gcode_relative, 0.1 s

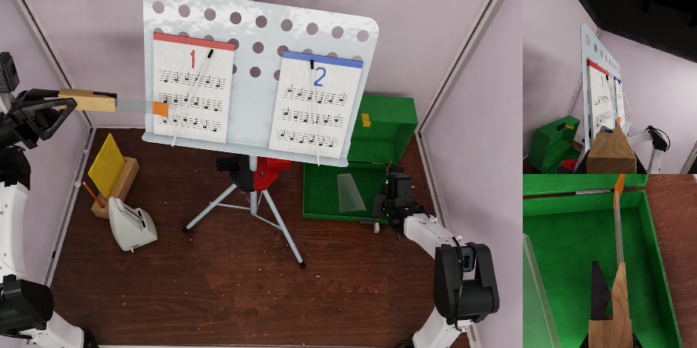R 444 -391 58, 62 -11 -78, -16 -99 2, 26. L 342 313 597, 30 -91 27, -92 -20 35, 26. Camera -123 -12 1113, 53 0 -85, 1 -100 1

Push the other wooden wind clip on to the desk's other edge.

T1 G91 G1 X0.1 Y0.2 Z-1.0 A-0.3 B-0.1 C0.0 S0.0
T2 G91 G1 X0.0 Y0.0 Z0.0 A0.1 B-0.3 C0.0 S0.0
